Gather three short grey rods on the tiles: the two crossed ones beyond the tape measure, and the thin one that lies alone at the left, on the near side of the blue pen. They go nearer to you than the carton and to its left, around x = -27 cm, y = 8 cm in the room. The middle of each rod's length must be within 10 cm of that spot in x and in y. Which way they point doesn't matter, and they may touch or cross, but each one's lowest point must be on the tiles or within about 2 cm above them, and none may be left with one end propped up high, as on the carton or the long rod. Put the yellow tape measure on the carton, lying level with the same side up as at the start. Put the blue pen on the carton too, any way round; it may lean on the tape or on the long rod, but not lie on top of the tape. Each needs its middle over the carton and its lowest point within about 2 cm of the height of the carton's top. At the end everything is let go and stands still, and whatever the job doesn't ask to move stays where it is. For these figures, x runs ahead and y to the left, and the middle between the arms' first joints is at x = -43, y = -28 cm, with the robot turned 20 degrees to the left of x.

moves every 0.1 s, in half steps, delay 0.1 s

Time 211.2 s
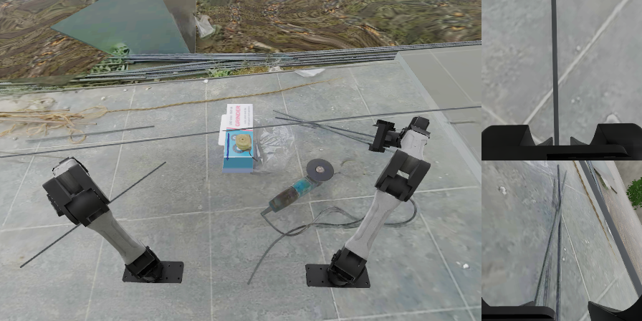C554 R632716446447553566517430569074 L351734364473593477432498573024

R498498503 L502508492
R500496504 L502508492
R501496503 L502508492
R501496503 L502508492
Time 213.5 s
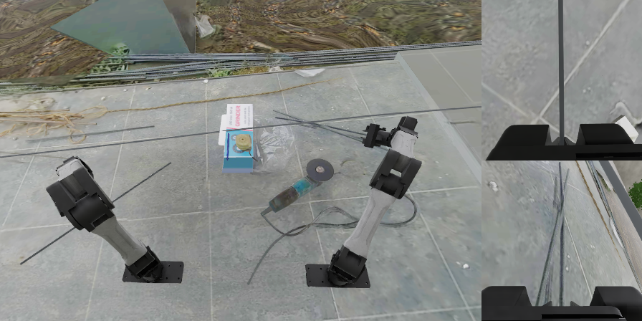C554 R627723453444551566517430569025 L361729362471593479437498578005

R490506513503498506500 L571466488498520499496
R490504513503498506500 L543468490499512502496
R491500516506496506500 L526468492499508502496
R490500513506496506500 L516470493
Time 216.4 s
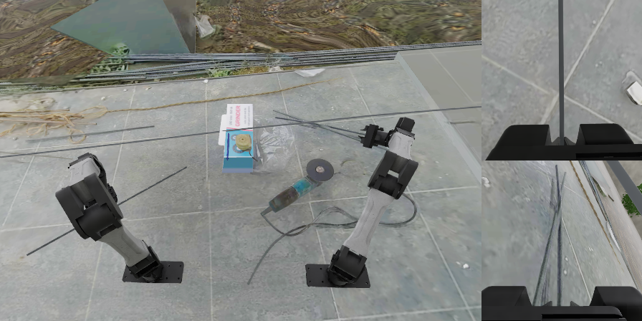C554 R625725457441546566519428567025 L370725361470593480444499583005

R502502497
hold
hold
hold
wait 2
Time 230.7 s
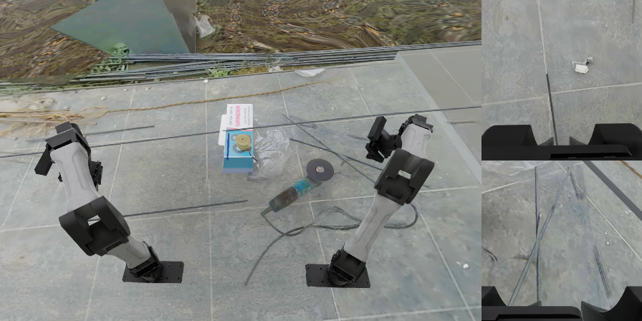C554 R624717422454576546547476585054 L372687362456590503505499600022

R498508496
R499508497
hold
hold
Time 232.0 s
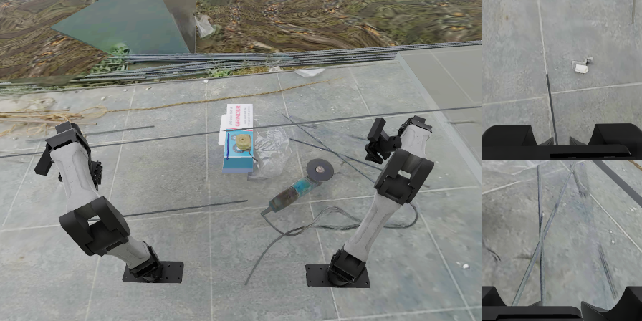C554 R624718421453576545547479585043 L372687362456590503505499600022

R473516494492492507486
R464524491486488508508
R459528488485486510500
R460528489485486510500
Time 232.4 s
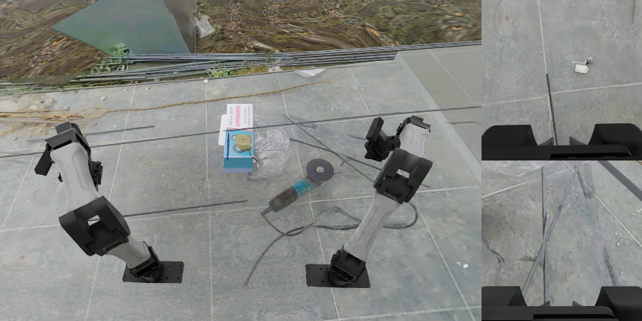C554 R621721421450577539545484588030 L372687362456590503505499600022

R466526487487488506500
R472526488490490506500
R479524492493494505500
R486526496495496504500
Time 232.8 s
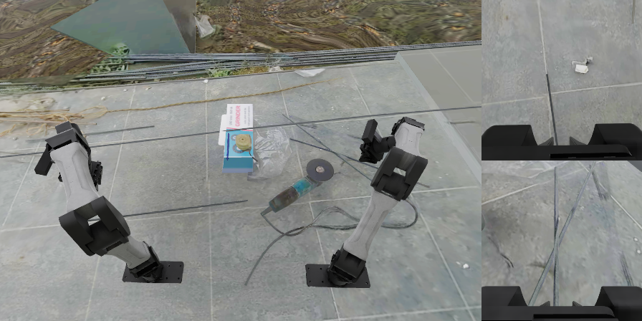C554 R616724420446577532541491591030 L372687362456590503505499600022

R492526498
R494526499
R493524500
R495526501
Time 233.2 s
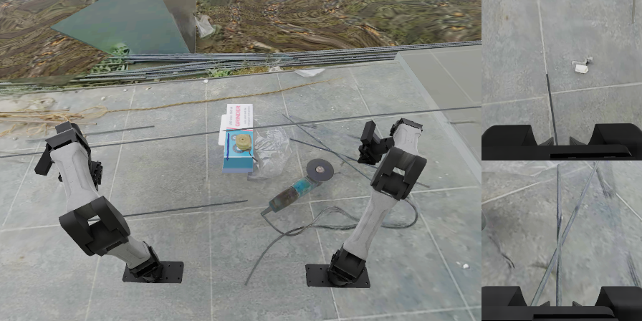C554 R616726420445577531541492591030 L372687362456590503505499600022

R495530501
R495532501
R495532501
R495532504
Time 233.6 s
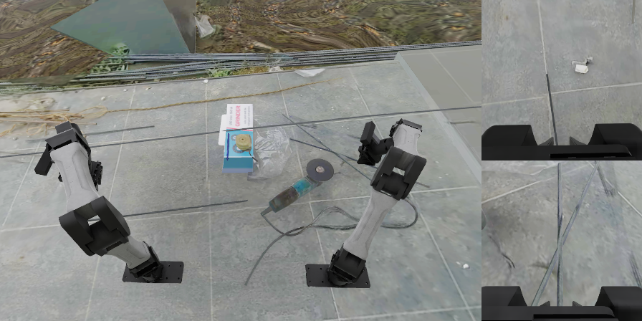C554 R616728419445577531541493591030 L372687362456590503505499600022

R497530505
R497530505
R497528505
R497524505
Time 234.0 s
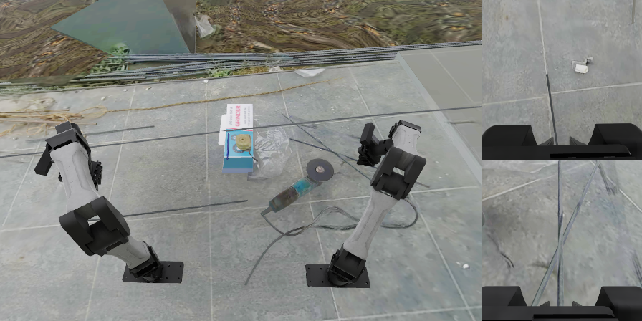C554 R616729419444577530541493591030 L372687362456590503505499600022

R497522505
R497520505
R497520505
R495516504
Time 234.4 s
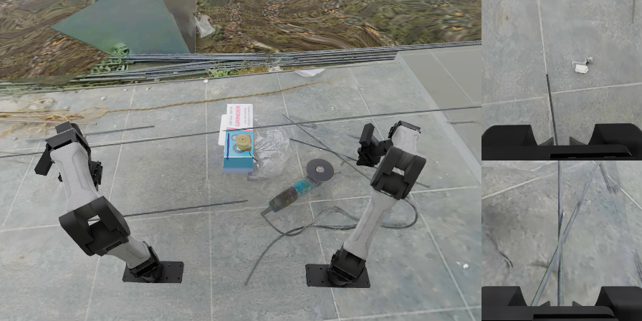C554 R616730419445577530540493591030 L372687362456590503505499600022

R497510505
R495508504
R496510502
R498508503
R496510502
R495508504
R496508502
R498508503
R497508505
R497508505
R498508503501498498469
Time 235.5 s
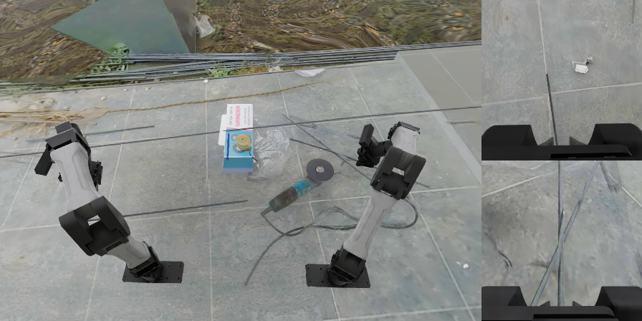C554 R616731419444577530540493591030 L372687362456590503505499600022

R497506505501498498469
R497504505503498499483
R500504504503498499493
R497504505503498499493
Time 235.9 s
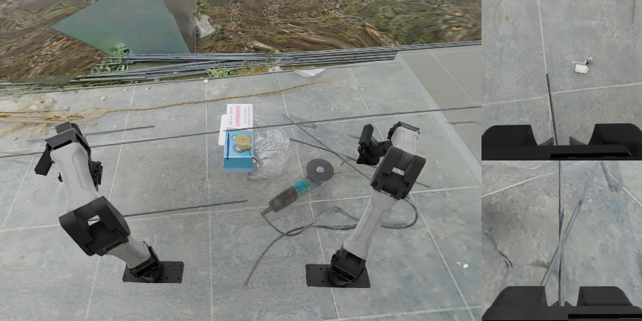C554 R616731419444577530540493591007 L372687362456590503505499600022

R497504505503498499493
R499492506
R499480506
R499462506
R500446507
R497432505
R496420500
R494426494
R493436492
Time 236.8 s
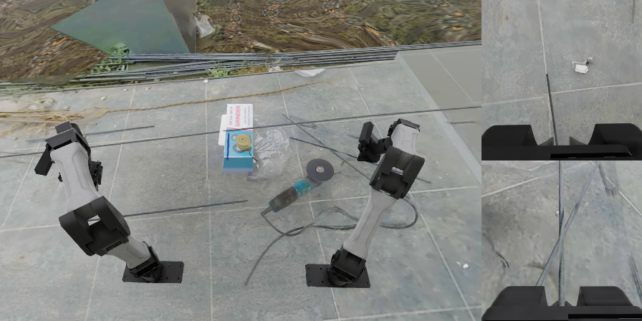C554 R616728421445578530539492592007 L372687362456590503505499600022

R495440493
R496442495
R497442498
R498442499
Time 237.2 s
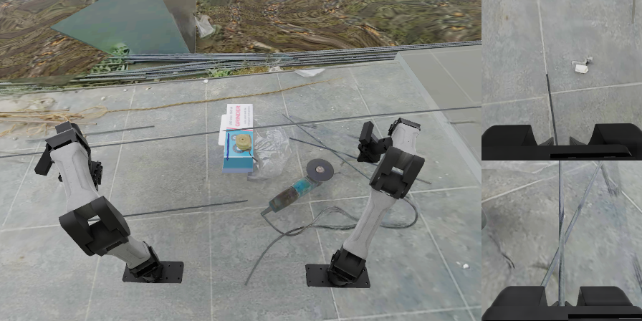C554 R615727420445578529539494592007 L372687362456590503505499600022

R498446499
R497456498
R497464498
R497468501
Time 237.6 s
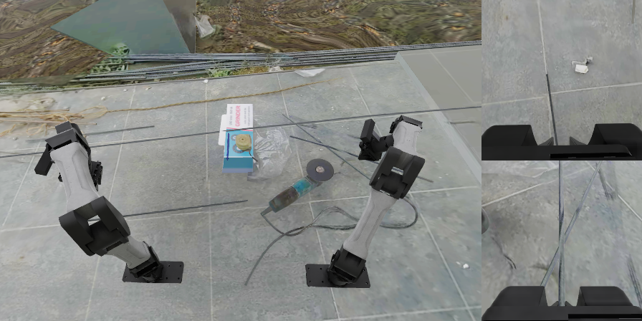C554 R615724420444578528539494592007 L372687362456590503505499600022

R500472504
R501480505
R501490505
hold
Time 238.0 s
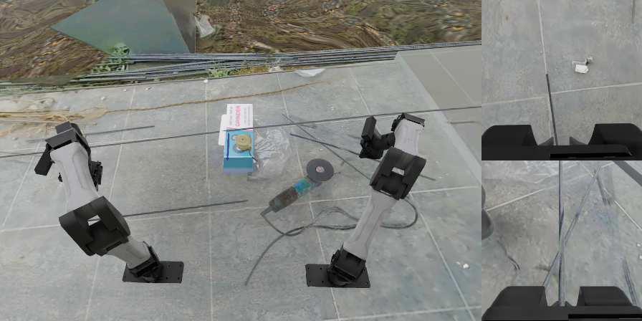C554 R615720420445578530539492592007 L372687362456590503505499600022

R499506502
R499506502
R499506502
R500506500
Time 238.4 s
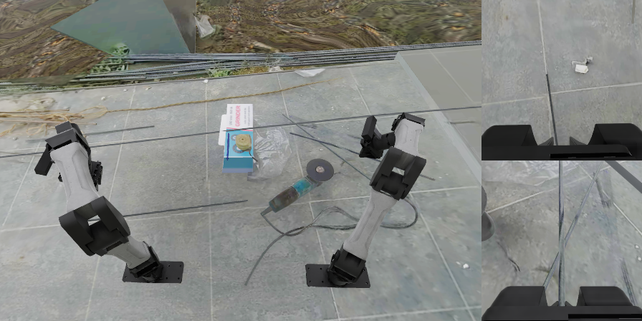C554 R615720420444577530539492592007 L372687362456590503505499600022

R502506501
R502506501
R500506500
R500506500
R500508500
R491496492500498500493
R480486482500494500493
R457462459503486499493
R434436439506478497493
R407408425510470494493
R390394423515464495493
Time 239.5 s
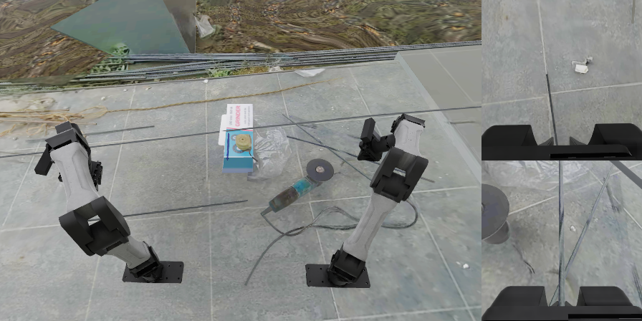C554 R609716414443577528535492593007 L372687362456590503505499600022

R376402419512462495493
R369422411507462500493
R359446412501464503493
R354462413496468502493
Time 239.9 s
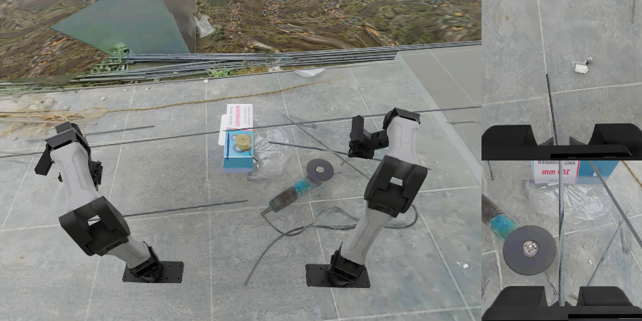C554 R587695402441577524515481597007 L372687362456590503505499600022

R348476424496472502493
R344484431496476502493
R344496442494484503493
R347506460496490502493
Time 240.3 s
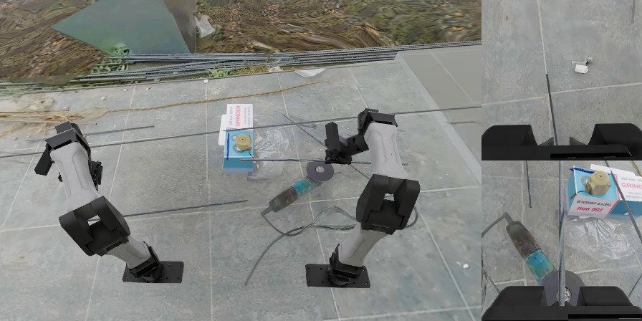C554 R560690389437577512497483598007 L372687362456590503505499600022

R350518476497494501493
R351526486497498501493
R353532494497502498493
R357536500498506496493
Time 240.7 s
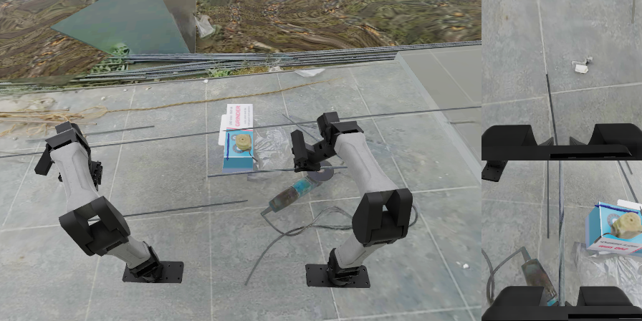C554 R532691382434575501486486598007 L372687362456590503505499600022

R358540506500508496493
R356546509499510495493
R353558514497512494493
R350570520495512493493
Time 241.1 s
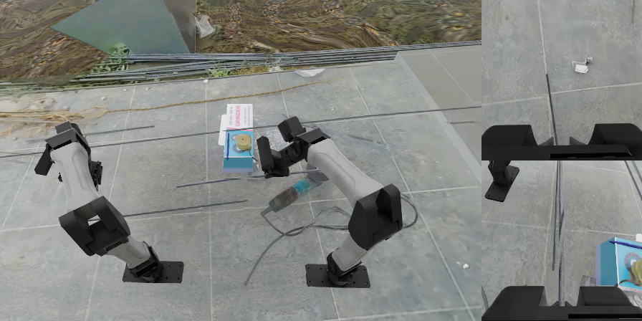C554 R510692377434575497482488598007 L372687362456590503505499600022

R346562527499514495493
R340548533504514498493
R335538534506514501493
R332542530506512501493
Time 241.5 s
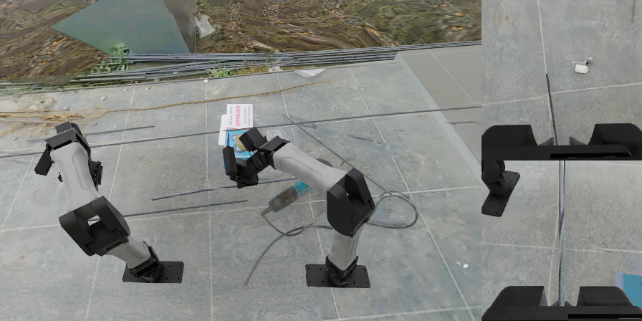C554 R483703374437577490480497598007 L372687362456590503505499600022

R333550526504512500493
R336556521503512499493
R342562517503514499493
R349566514503514499493
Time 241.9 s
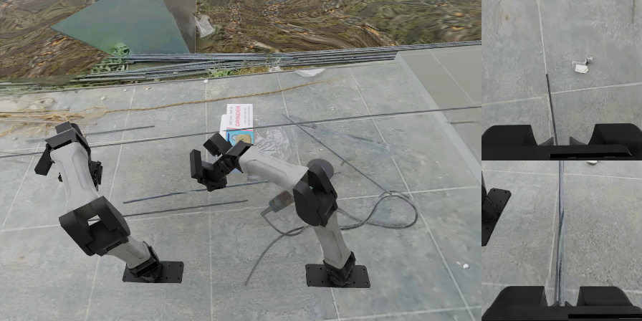C554 R459708373437576487479499598007 L372687362456590503505499600022

R372570514503514499493
R395574513502512497493
R430586513501512494493
R453596514502512492493
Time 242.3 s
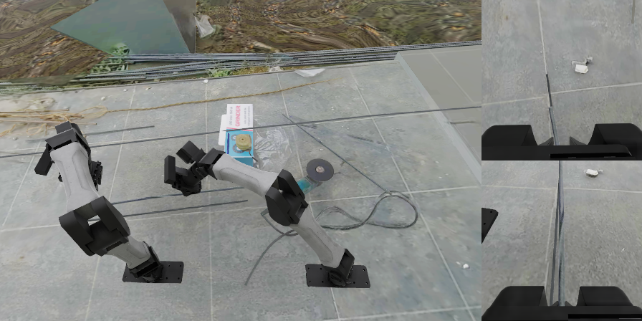C554 R438715372434574487480499598007 L372687362456590503505499600022

R478592515502510492493
R483582518506510494493
R481562521508508498493
R481552521511508502493
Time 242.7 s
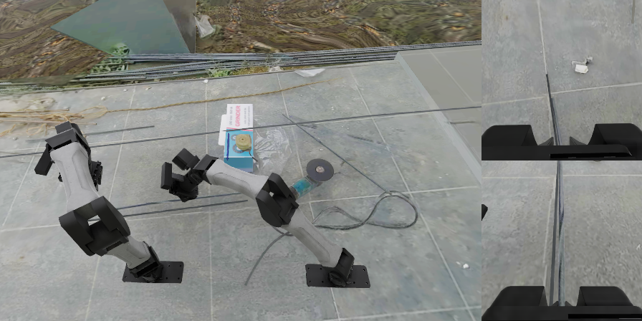C554 R436725372437577486482504598007 L372687362456590503505499600022

R482552520511506502493
R486556517510506499493
R491558516508506498493
R492560514506506497493
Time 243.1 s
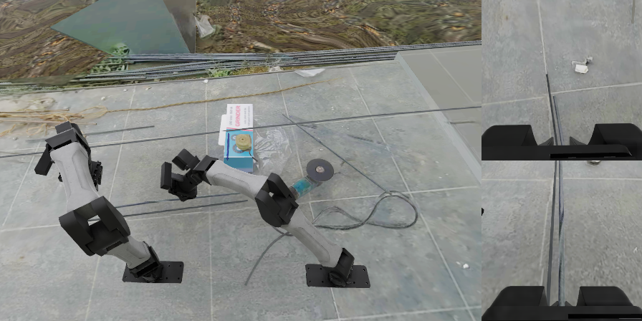C554 R434725373435575487482502598007 L372687362456590503505499600022

R493560512507506495493
R493554512507506495493
R495554513507506495493
R493554512507506495493
R495554513507506495493
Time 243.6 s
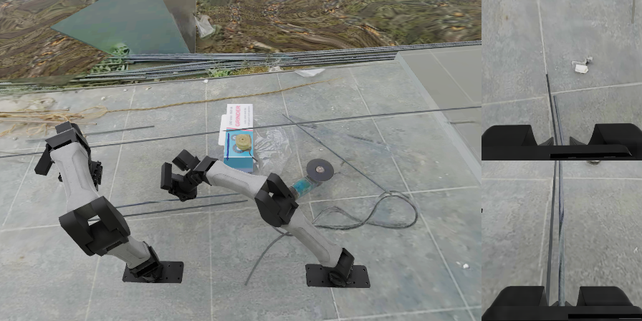C554 R434726373435575488482501598007 L372687362456590503505499600022

R497550510505506496493
R499534506502504497493
R497512505
R494500506
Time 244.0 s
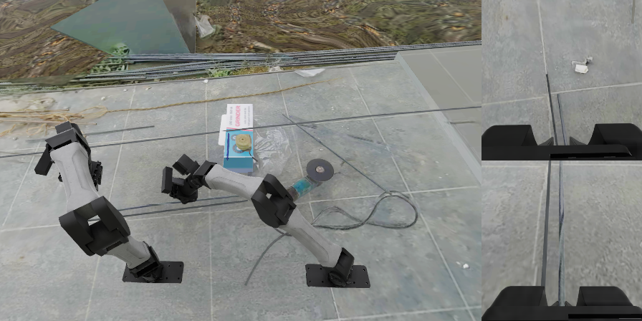C554 R435732373437577489484501599007 L372687362456590503505499600022

R494500506
R494500506
R495500504
R495500504
R494500503
R495500504
R495498504
R496500502
hold
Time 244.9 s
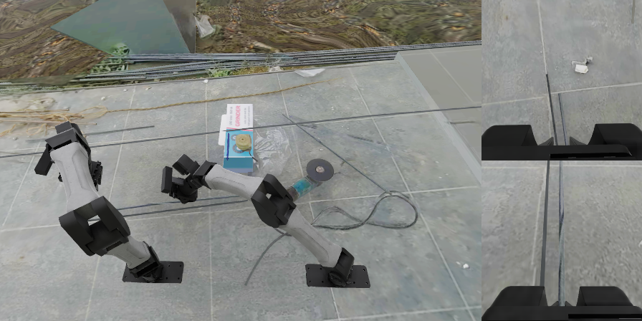C554 R434732374437577490485500599007 L372687362456590503505499600022

hold
hold
hold
hold
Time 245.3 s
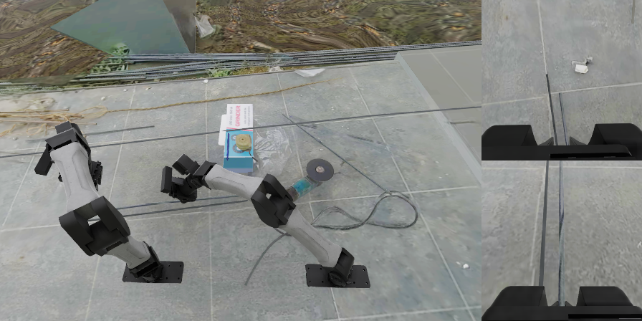C554 R434732374436576490485500599007 L372687362456590503505499600022

hold
R503500499501500498514 L500500500500500500478
R503500499501500498513 L500500500499502502478
R503500499501500498513 L500500500499500502492
R508502493
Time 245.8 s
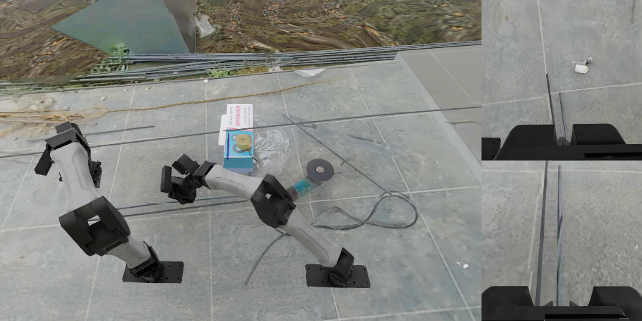C554 R432732375434575492485498599020 L372687362456590503505499600000

R512504491497500494500
R513506489497500494500
R515508490495500493500
R515508490495500493500
R514506492495500493500
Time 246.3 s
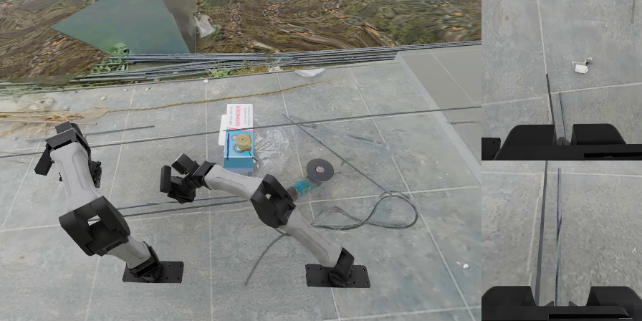C554 R432731375434575492485497599020 L372687362456590503505499600000

R513494494496500495500
R507480495
R507450500
R508422502
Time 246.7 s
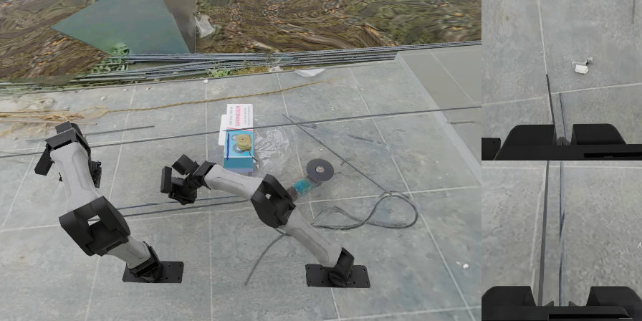C554 R434732374437577490485500599020 L372687362456590503505499600000

R541396517501508503500
R578380529502514504500
R623380543501522503500
R647370566505528507500
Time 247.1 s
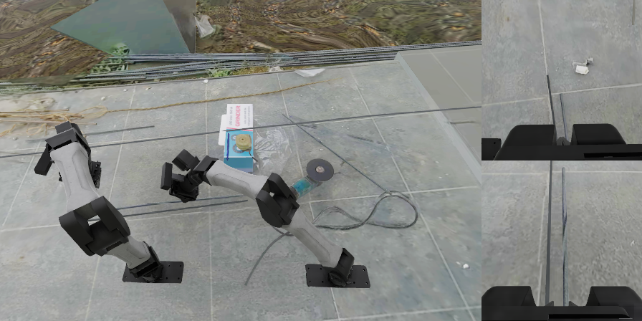C554 R442722373439579490487502599020 L371687361455589503504499600000

R654376582507532511500 L519504504500510500500
R654394582509532512500 L538508506500518504500
R649410574509530512500 L575518511501536510500
R644422567509528512500 L600522511502548513500
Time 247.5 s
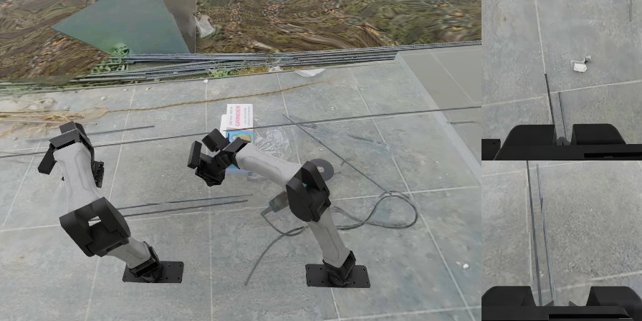C554 R469708385439579502505502600020 L377688363454589506512500599000

R644426567511528513500 L620522516506558517500
R647428566511526513500 L626524522509564521500
R650434564511526513500 L633528526510566522500
R651442559511524513500 L632530528513566521500
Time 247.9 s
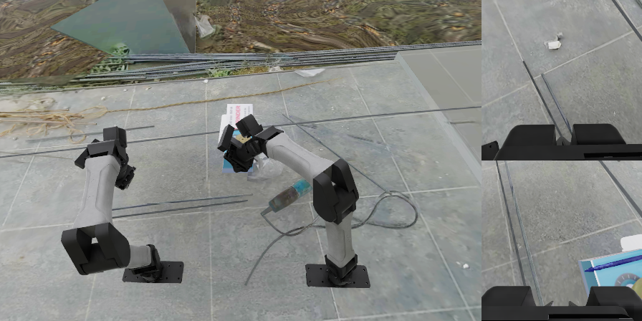C554 R495701396439578516523499597020 L400693365453584525548501588000

R654458550506522513500 L631530529517562519500
R654470545505522512500 L631528529521562516500
R652482541503522511500 L633526530523560516500
R651490539503520511500 L634526531525562512500
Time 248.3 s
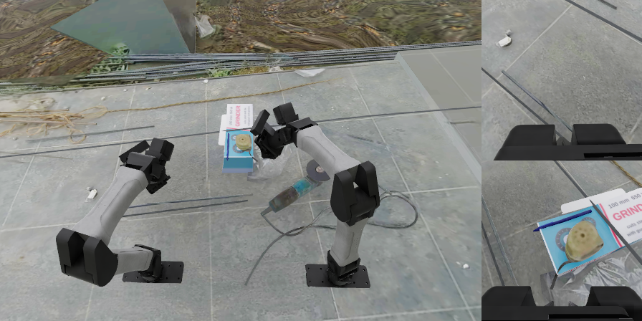C554 R522699408442576528540497592020 L424698368460578548579502562000

R649498538504520509500 L637526535526562511500
R647502537504520509500 L639528536527562509500
R645512537504520509500 L643530536527566509500
R641526540503518511500 L647534537525570510500
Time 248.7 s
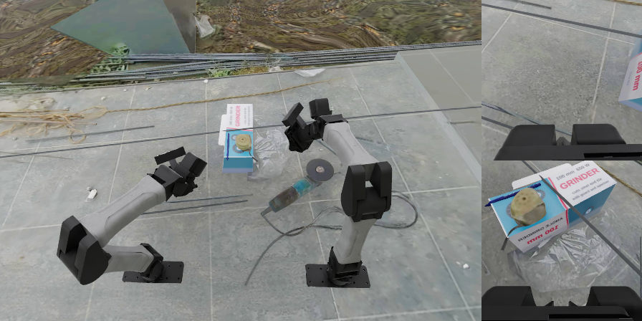C554 R549699416446575539554496584020 L448702371479569569595498531000

R641542544501518510500 L651532539526572508500
R639550550501520510500 L655530539528574504500
R633540558506518510500 L659530536530576501500
R626526566511518509500 L666532533529578498500
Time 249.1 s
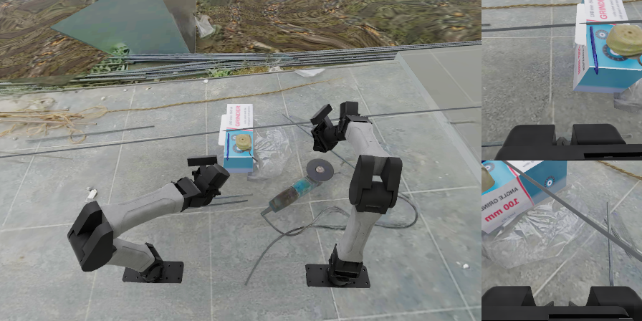C554 R574710420451576542566502575020 L470708375503559580600500496000

R602518563515514506500 L666538536525576496500
R581518556515510506500 L664544537522572494500
R554518547515506506500 L631542534517556494500
R541516545515504506500 L601538526513544494500
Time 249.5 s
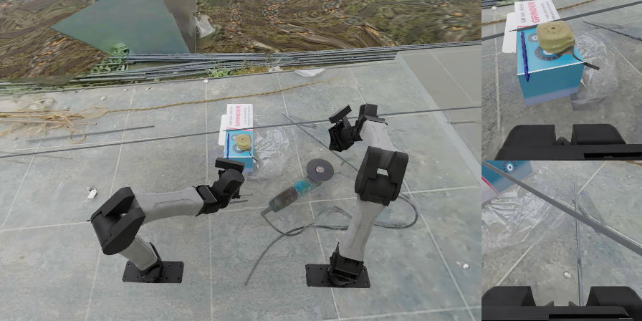C554 R588716426454576546572502569020 L489715380526553581595501469000

R530510540516502505500 L571520518510530494500
R525504540517500503500 L553512512507522495500
R520500537517500503500 L537506508504516498500
R517496535517500503500 L529504503503514499500
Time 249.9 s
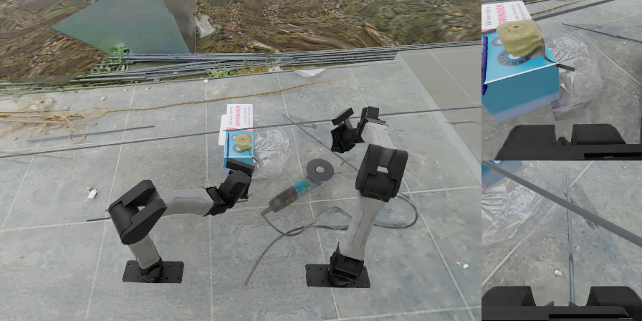C554 R591722428454576546573503568020 L497720384536548580591501459000

R515492530516500505500 L523502500500512500500
R515486527516500505500 L521502500500512500500
R514484524514500504500 L519504499500510500500
R515484522514500504500 L517504498499510502500
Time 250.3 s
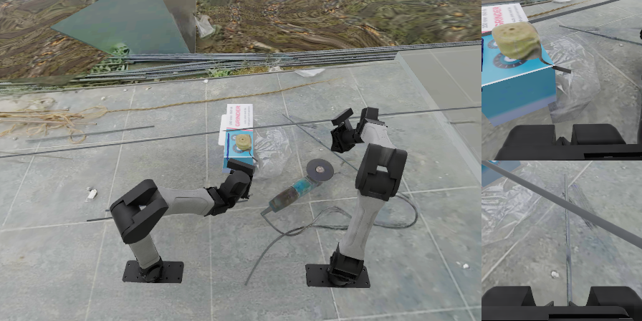C554 R591722429454575547573502568020 L498720384538547580590500457000

R515484522514500504500 L514504499499508502500
R515484522514500504500 L510502499500506500500
R512488519512500503500 L505500499
R505490515508500502500
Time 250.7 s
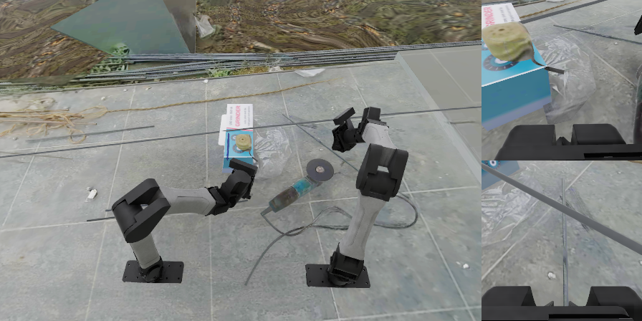C554 R593721431453573551573500568020 L500720384540548578589500454000

R499496509
R496498502
hold
R498502496
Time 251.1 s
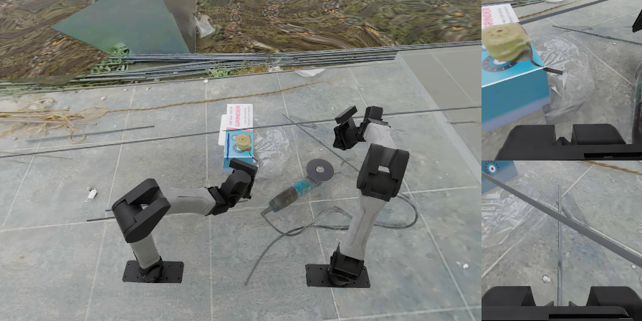C554 R594720433453571552573499568020 L500720384541548578589500454000

R498504496
R498504496
R498504496
R498504496
R498502496
R498504496
R499504497
R495512501498500499509 L498512503
R491520508498498499509 L500520507503500499500
R491530511498500499506 L500532512505500499500
R489536515 L496540514509500496500
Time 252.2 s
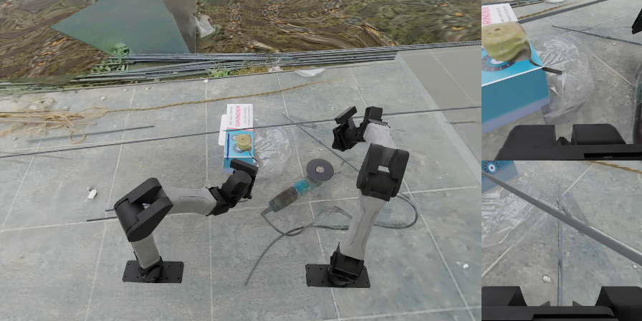C554 R593723433452571551573500568030 L501722385541546578589500454000

R489530515 L492542514509498496500
R491526511 L491538516508498498500
R494526506 L494524518508498498500
R495530501 L494514518506498497500
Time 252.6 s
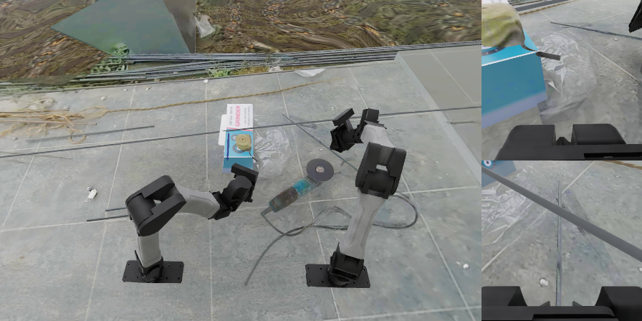C554 R593725435452571552573498569030 L502728385542544579588500453000

R495536497 L493512517
R494536494 L488516516
R494534494 L488516521
R494530494 L489512526
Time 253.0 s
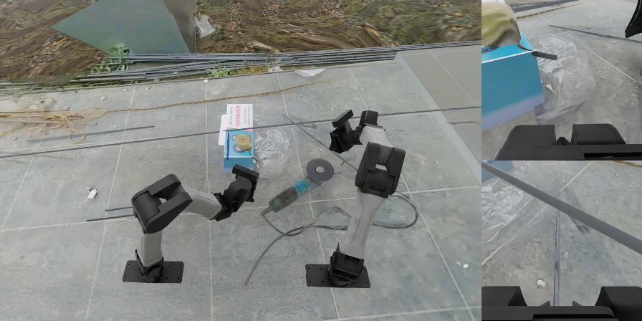C554 R593728435452570552573498569030 L503730387543542580588500453000

R494528494 L495504532
R494528494 L501496538
R494524494 L504498541
R494522494 L506498542
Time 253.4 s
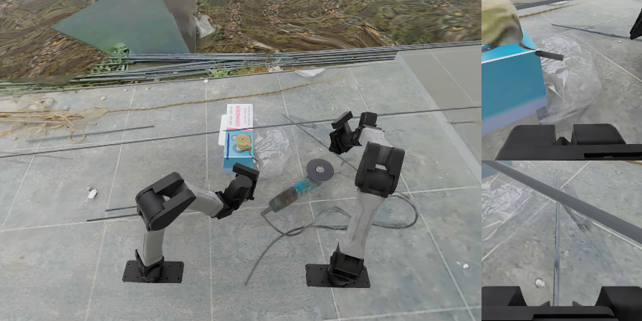C554 R593730436452570553573498569030 L504731391542541581589500454000

R493518492 L507498541
R493516492 L503500539
R493516492 L499504534
R493516492 L496506530497500505500
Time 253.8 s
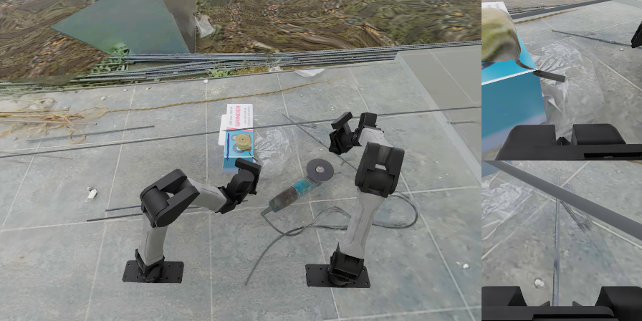C554 R593730435452570553573498569030 L507729396543539582589499454000

R494514494 L493510524496500507500
R498510496 L492512521496500507500
R498508496 L489512515495500509500
R498508496 L485514510495500509500
